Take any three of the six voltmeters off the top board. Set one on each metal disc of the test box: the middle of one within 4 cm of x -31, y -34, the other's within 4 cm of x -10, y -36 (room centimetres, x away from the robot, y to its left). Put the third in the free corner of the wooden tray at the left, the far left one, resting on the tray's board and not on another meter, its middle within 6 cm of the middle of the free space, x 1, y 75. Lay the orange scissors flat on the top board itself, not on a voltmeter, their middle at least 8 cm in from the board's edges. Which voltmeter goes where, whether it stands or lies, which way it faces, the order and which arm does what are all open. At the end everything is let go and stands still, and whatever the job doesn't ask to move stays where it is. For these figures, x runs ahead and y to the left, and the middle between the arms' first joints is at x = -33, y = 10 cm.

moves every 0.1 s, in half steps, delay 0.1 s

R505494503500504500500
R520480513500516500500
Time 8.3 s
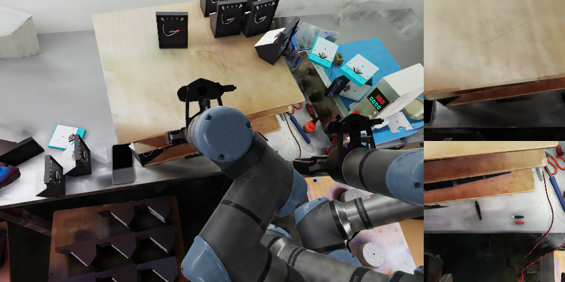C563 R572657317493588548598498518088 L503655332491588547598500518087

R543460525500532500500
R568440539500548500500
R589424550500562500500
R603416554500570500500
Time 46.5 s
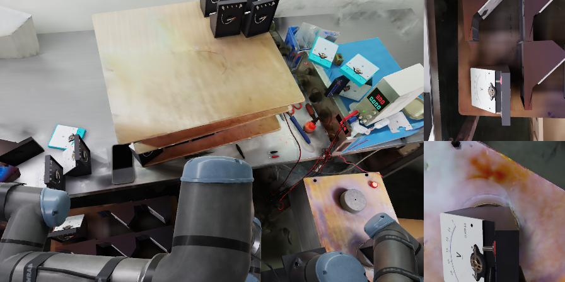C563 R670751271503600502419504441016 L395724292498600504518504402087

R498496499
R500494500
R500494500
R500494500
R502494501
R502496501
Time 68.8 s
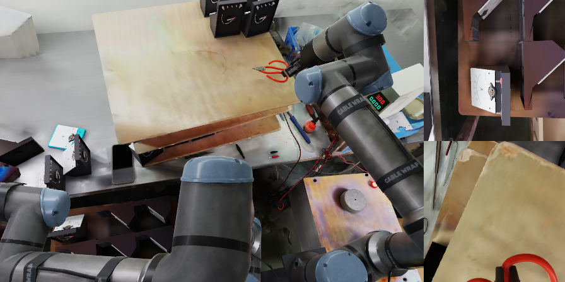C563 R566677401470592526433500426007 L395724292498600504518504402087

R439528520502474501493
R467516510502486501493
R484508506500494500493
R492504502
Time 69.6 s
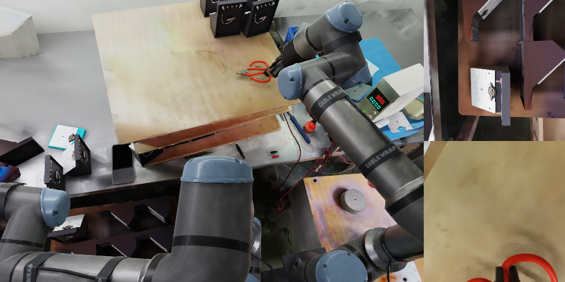C563 R559681404467592523442500418007 L395724292498600504518504402087

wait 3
R500502500
R500504500
R500506500
R500508500
R501510498
R501510498
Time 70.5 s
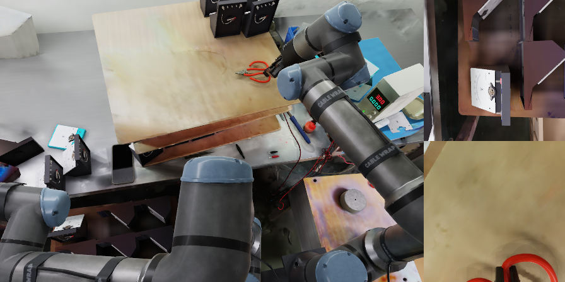C563 R559681404467591523442500418007 L395724292498600504518504402087

R501510498
R501510498
R500510500
R500510500
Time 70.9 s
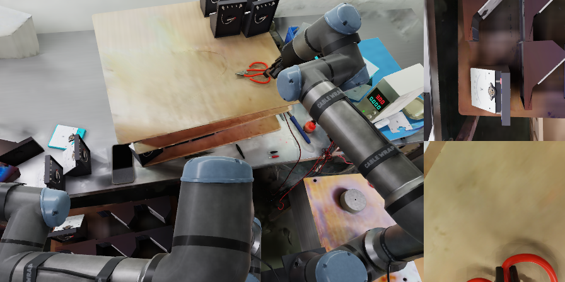C563 R559682404467591523442500418007 L395724292498600504518504402087

R500510500
R500510500
R500510500
R500510500
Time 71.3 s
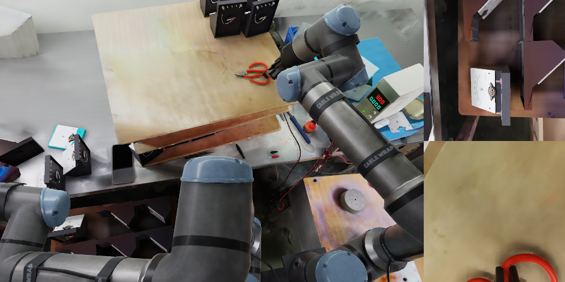C563 R559683404467591523442500418007 L395724292498600504518504402087

R500510500
R501510498
R501510498
R501510498
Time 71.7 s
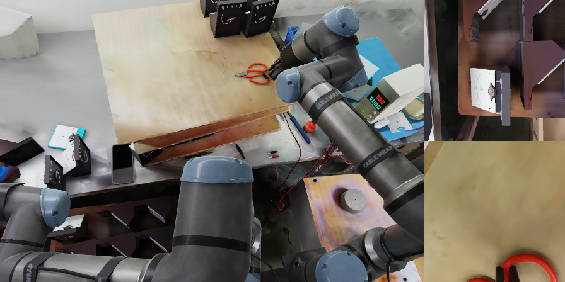C563 R558684404467591524442500418007 L395724292498600504518504402087

R500500500
hold
R500498500
R500496500
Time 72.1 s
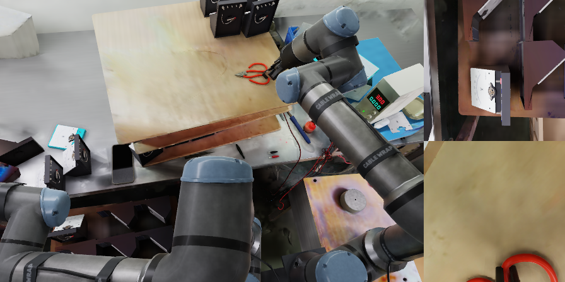C563 R558684404467591524442500418007 L395724292498600504518504402087

hold
hold
hold
hold
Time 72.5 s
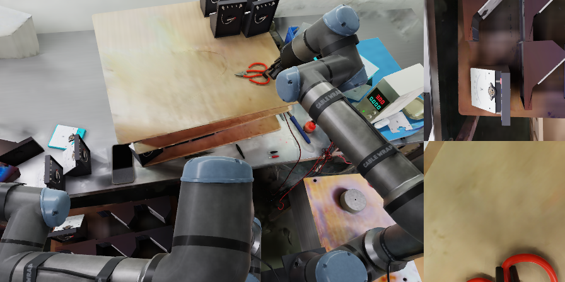C563 R558683404467592523442500418007 L395724292498600504518504402087

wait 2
R500500500502500501515
R500500500502500501515
R500500500502500501515
R500502500502500501515
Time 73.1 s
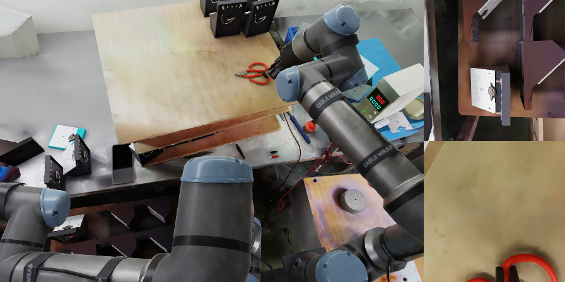C563 R558683404467591524442500418009 L395724292498600504518504402087

R500500500500500500513
hold
hold
hold
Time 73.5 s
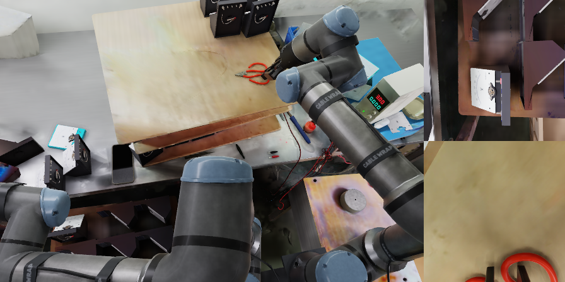C563 R558684404467591524442500418022 L395724292498600504518504402087

hold
hold
hold
hold
R500488500
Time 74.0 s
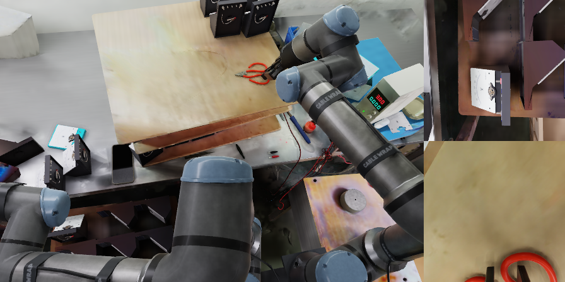C563 R558683404467591524442500418022 L395724292498600504518504402087

R500478500
R506448506500500500540
R509422513500500500540
R519406529500500500540
R529398543502500501540
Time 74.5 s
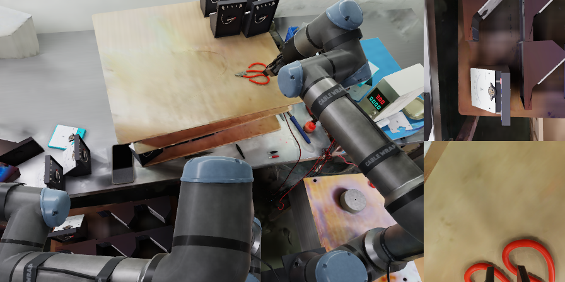C563 R559676405467591524442500418029 L395724292498600504518504402087

R530414546500500500540
R528432542500500500540
R521456530500500500529
R514476519500500500526
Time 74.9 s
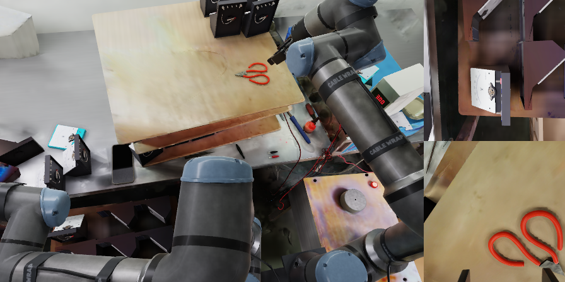C563 R562666410467591524442500419065 L395724292498600504518504402087

R507490512500500500523
R504498505500500500513
hold
hold
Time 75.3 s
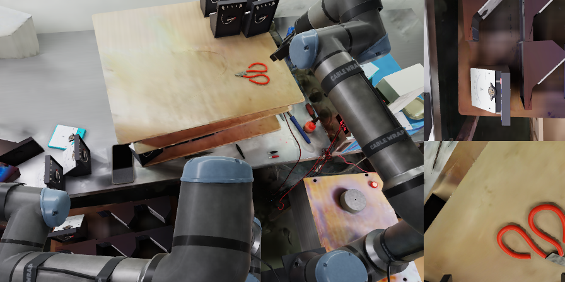C563 R563664411467591524442501419088 L395724292498600504518504402087

hold
R500498504501496498500
R496490514503490495500
R493474529508480491500
R490458546513468484500
R485442560517456478500
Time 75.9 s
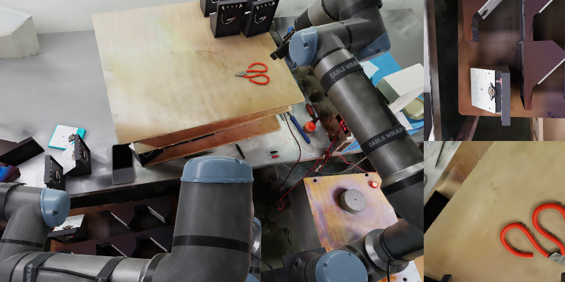C563 R563663414468592524446504416088 L395724292498600504518504402087

R482428572520444473500
R480418580523434467500
R479412584526426464500
R479410584528420461500
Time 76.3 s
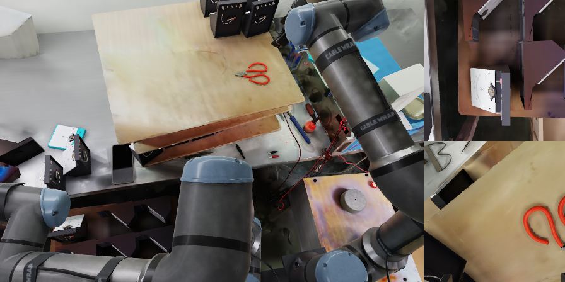C563 R561654423473593525469516406088 L395724292498600504518504402087

R481412581526418460500
R482418572524418459500
R485424564523420460500
R488434552519426463500
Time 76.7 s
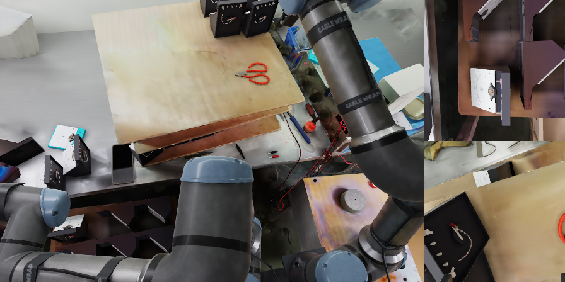C563 R559644432480594527506529405088 L395724292498600504518504402087

R492444542516436468500
R494456532513446473500
R495470523509460479500
R496480514506474487500
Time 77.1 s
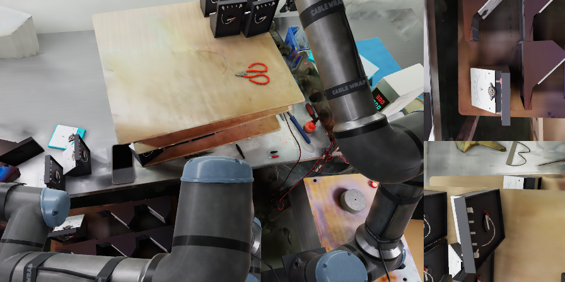C563 R558637437485594529534533412088 L395724292498600504518504402087

R497490508503486492500
R498494503502494497500
hold
hold
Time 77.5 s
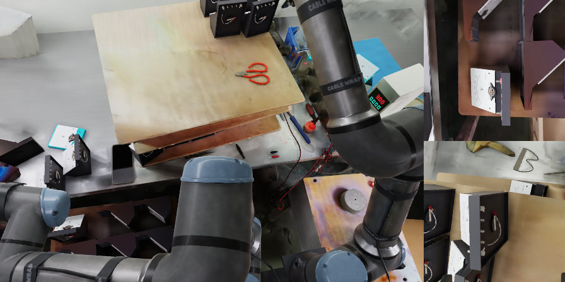C563 R558636438486595529540533415088 L395724292498600504518504402087

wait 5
R497546527495502497500
R492636578485504493500
R493686603482506491500
R495666592484506492500
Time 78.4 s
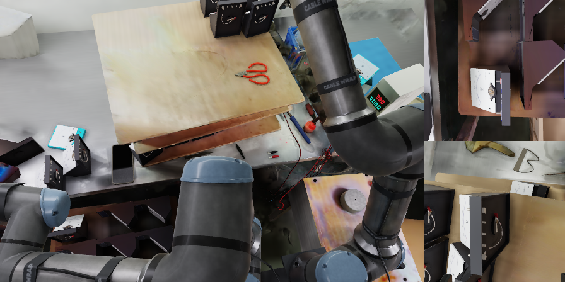C563 R557644443488596527540529413088 L395724292498600504518504402087

R498620565489504495500
R501570536492502497500
R501536520
R501518510
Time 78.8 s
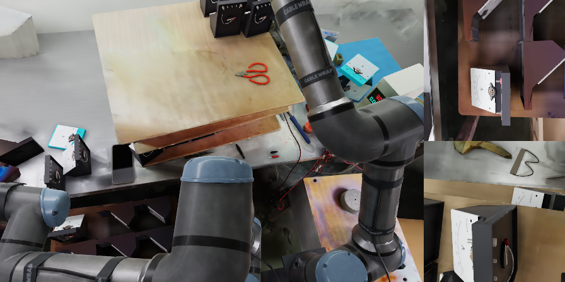C563 R556658451490597523539525411088 L395724292498600504518504402087

R501510506
R502506501
hold
hold
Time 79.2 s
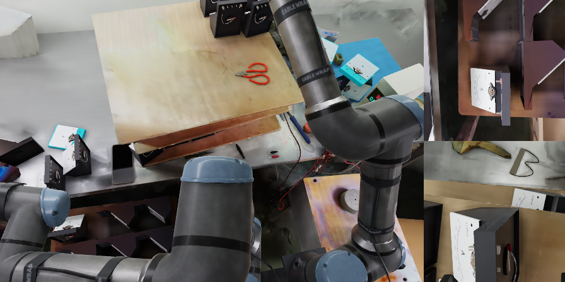C563 R556659452490597522539524411088 L395724292498600504518504402087

hold
hold
R499498497502500501460
R498498499502500501460
R500494500502500501460
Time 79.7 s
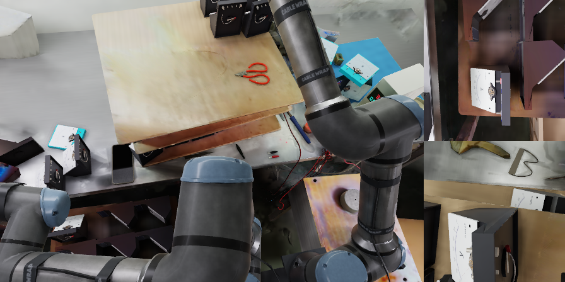C563 R557660451490597521540523411088 L395724292498600504518504402087

R500494500
R500496500500500500460
R500498500500500500460
R500498500500500500460
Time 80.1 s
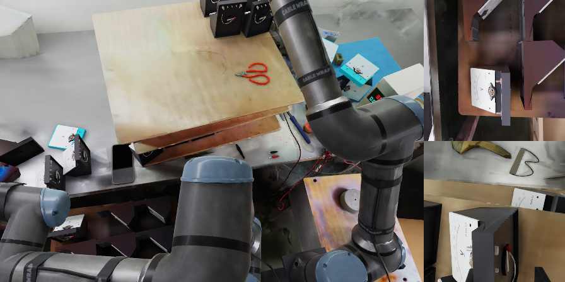C563 R556659451490597522539524411048 L395724292498600504518504402087

R500500500500500500460
R500502500500500500460
R500502500500500500466
R500502500500500500480
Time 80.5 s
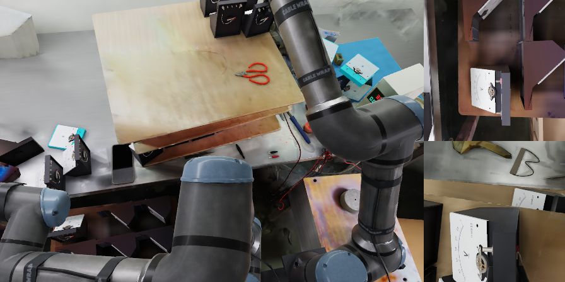C563 R556659451490597522539524411016 L395724292498600504518504402087

R500502500500500500485
R500502500500500500485
R500500500500500500485
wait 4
R507488493
R517474485
R537442464
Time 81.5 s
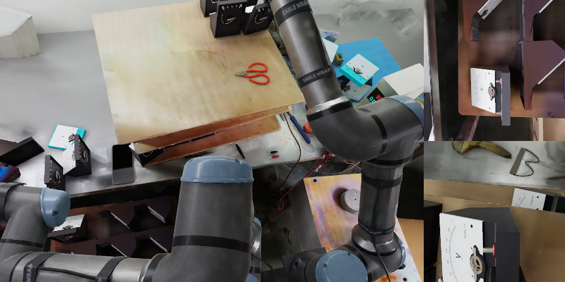C563 R557659451490597522539524411016 L395724292498600504518504402087

R555412448
R569390433
R578376424
R571388431
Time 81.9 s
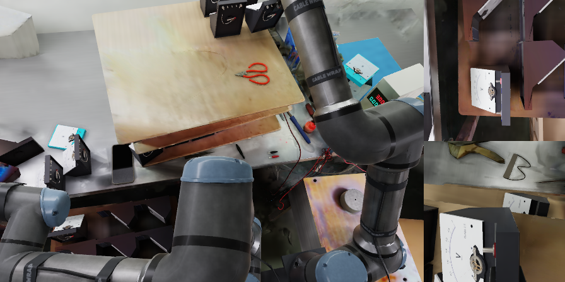C563 R563649445490597522539524411016 L395724292498600504518504402087

R560404441
R542434458
R525458473
R514476485
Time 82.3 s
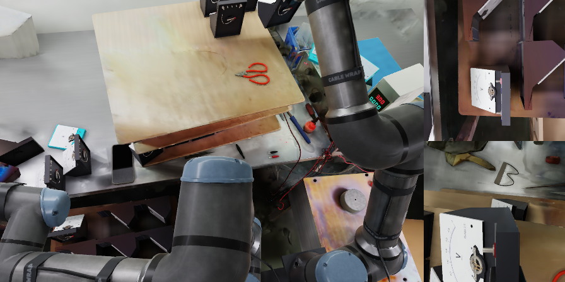C563 R570638438490597522539524411016 L395724292498600504518504402087

R507488493
R503492495
R501494498
R501496498
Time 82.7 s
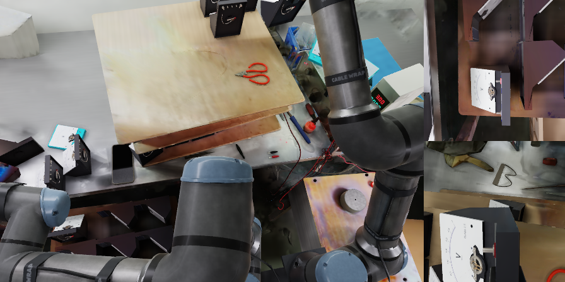C563 R571637437490597522539524411016 L395724292498600504518504402087

hold
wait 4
R503502499
R511500490498506499490
R525498476497512501490
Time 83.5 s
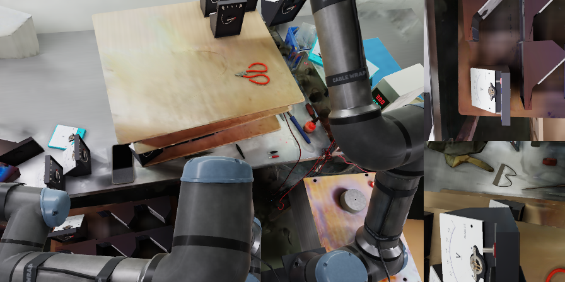C563 R571637437490597522539524411016 L395724292498600504518504402087

R543494459494522501490
R563492439494530501490
R580494416492540502490
R596498395491548503490
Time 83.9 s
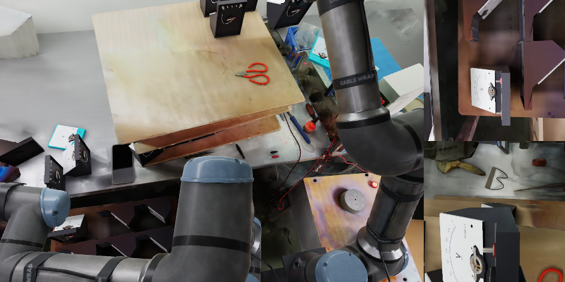C563 R577636431491597521531522407016 L395724292498600504518504402087

R610506374490554505490
R620516351488560504490
R628528331488566504490
R633542312486570503490
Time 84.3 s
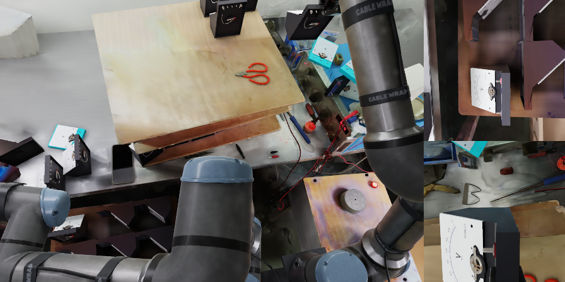C563 R590636416494598518508518402016 L395724292498600504518504402087

R635558294486574503490
R634574282486576503490
R601564329489558502490
R595576323491560503490
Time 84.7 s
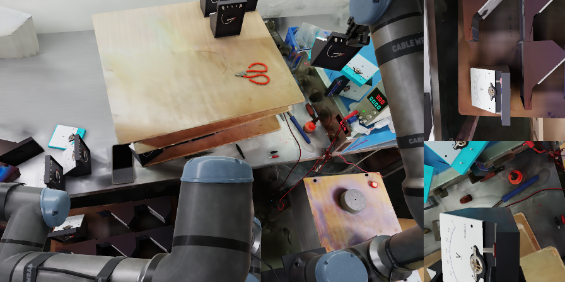C563 R606643391498599514478513403016 L395724292498600504518504402087

R593590315490562501490
R595610297490566501490
R595626283490570501490
R571604331492554502490
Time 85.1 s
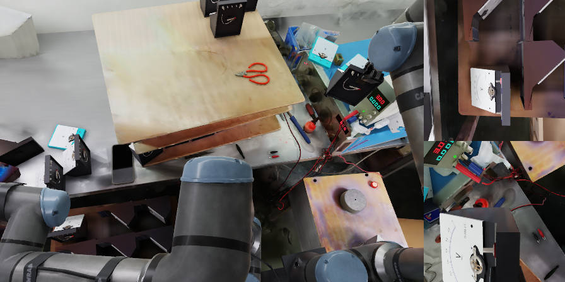C563 R616652372499599510457509410016 L395724292498600504518504402087

R567612334493554500490
R560618337493552500490
R558628333491554499490
R555632333491554499490
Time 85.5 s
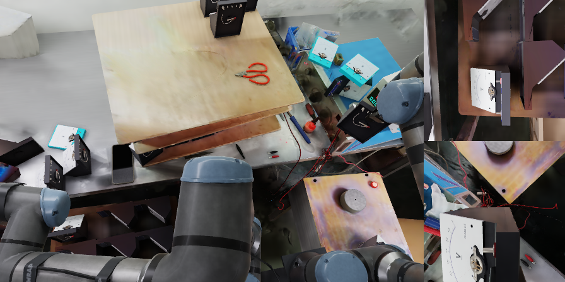C563 R625667348501600507435506424016 L395724292498600504518504402087

R549628346491550499490
R541616367494542498490
R532596392496534500490
R521572423496526500490
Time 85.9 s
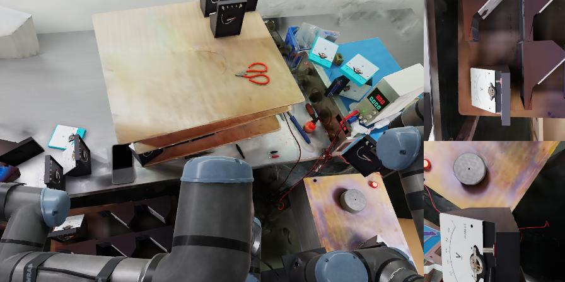C563 R631682330503600503421504438016 L395724292498600504518504402087

R513548451498516499490
R508528472498510499490
R504516486
R502508494
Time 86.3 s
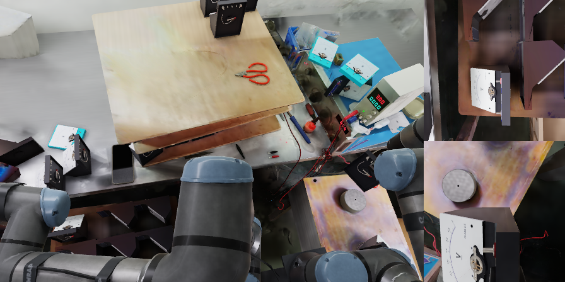C563 R633687324503600502417504444016 L395724292498600504518504402087

R501504498
hold
hold
hold
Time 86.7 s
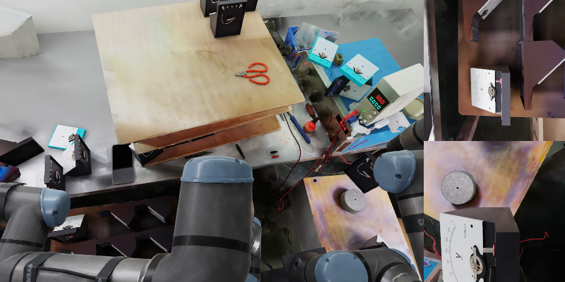C563 R633687324503600502417504444016 L395724292498600504518504402087

R504508505
R514530516
R530564531
R550604544
R572644551
R592678545
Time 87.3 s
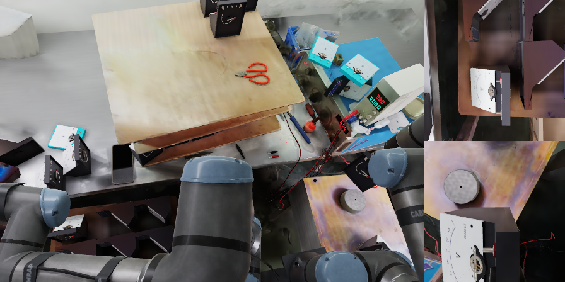C563 R637696328503600502417504444016 L395724292498600504518504402087

R608704529
R618718505
R618720479
R612710456
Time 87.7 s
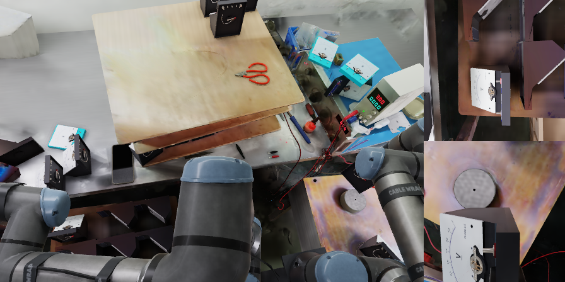C563 R650721332503600502417504444016 L395724292498600504518504402087

R598686440
R578654434
R556614443
R535572461
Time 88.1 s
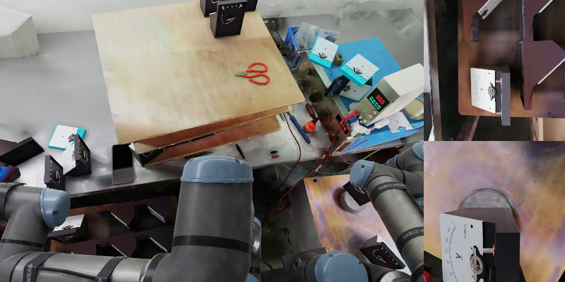C563 R661742325503600502417504444016 L395724292498600504518504402087

R518542476
R509520487
R504510493
R502504497
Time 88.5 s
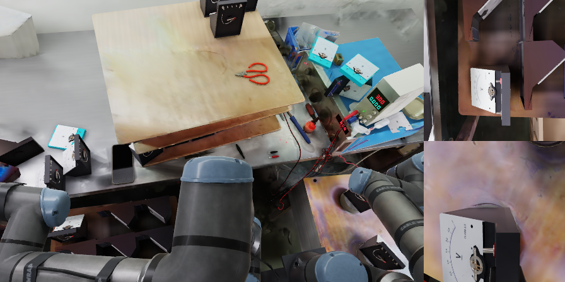C563 R664747323503600502417504444016 L395724292498600504518504402087

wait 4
R500502500
R500504500
R500506500
R500508500
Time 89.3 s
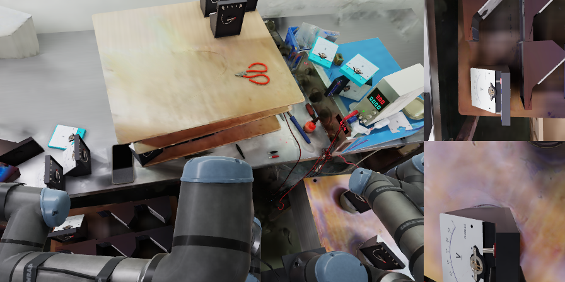C563 R664748322503600502417504444016 L395724292498600504518504402087

R500506500
R500506500
R500506500
R500506500
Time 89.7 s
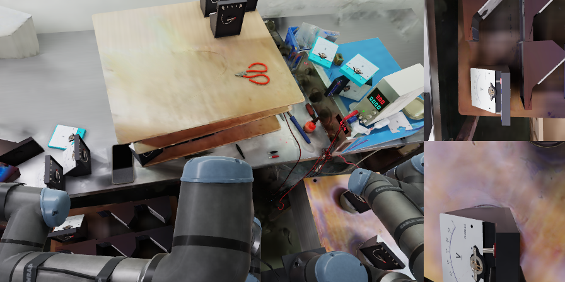C563 R664749322503600502417504444016 L395724292498600504518504402087

R500508500
R500506500
R500506500
R500506500
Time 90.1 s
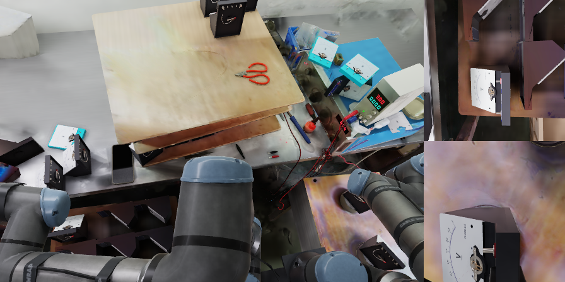C563 R664749322503600502417504444016 L395724292498600504518504402087

R500506500
R500508500
R500506500
R500506500
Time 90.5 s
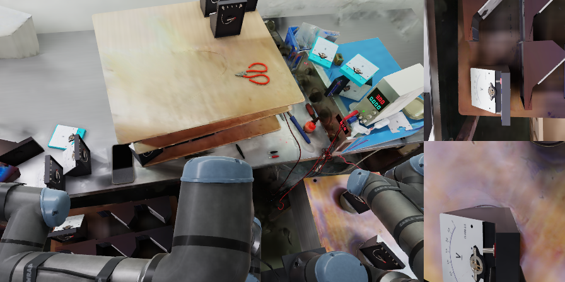C563 R664750322503600502417504444016 L395724292498600504518504402087

R500506500
R500508500
R500508500
R500500500
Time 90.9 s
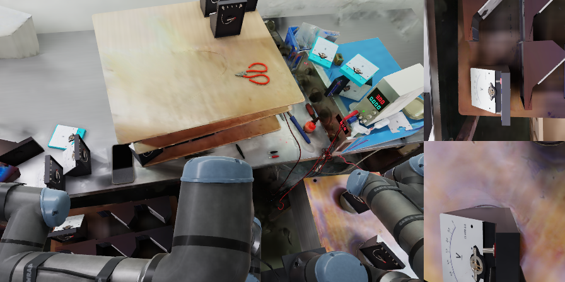C563 R664751323503600502417504444016 L395724292498600504518504402087

R500500500
R498498499
R499496497
R499494497
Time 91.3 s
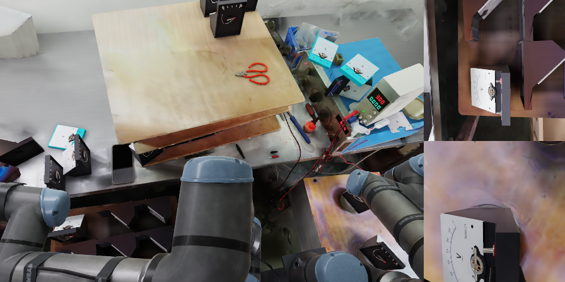C563 R664751323503600502417504444016 L395724292498600504518504402087

R500494500
R500494500
R501494503
R501496503501500498530
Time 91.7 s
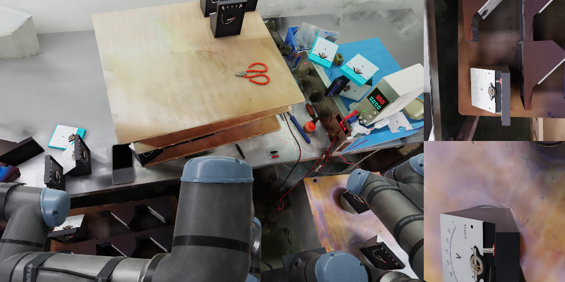C563 R664750322503600502417503444016 L395724292498600504518504402087

R501496503501500498530
R501498503501500498530
R500498500500500500530
R500500500500500500528
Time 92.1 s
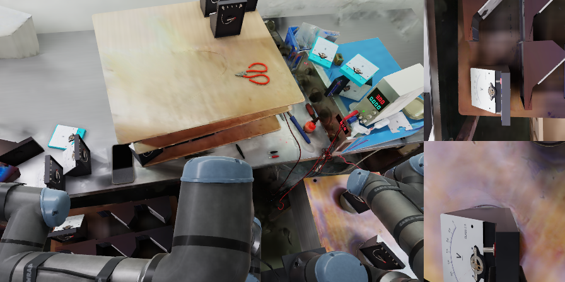C563 R664750323504600502417504444026 L395724292498600504518504402087

R500500500500500500511
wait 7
R500488500
R500474500
R498436499500500500540
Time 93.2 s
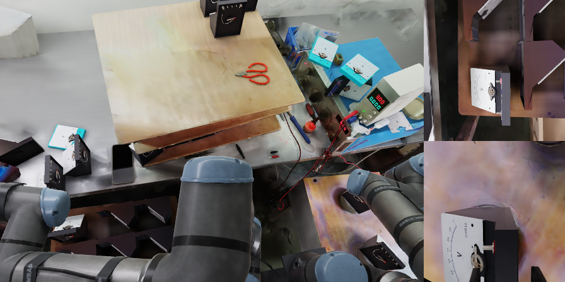C563 R664749323504600502417504444045 L395724292498600504518504402087

R498404499500500500540
R489374498500500500540
R483356496500500500540
R475348494500500500536
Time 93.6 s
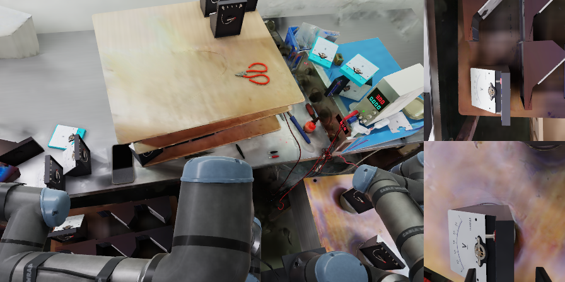C563 R663738323504600502417504444067 L395724292498600504518504402087

R471346493502500501520
R474368493502500501506
R478392493
R484428495
